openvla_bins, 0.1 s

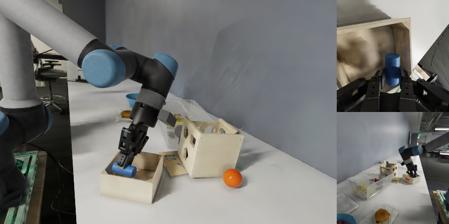R -112 129 522, -37 92 -14, -23 -24 -94, 26. Camera 367, 8 -95 -31

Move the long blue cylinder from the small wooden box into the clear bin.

137 109 135 131 127 128 0
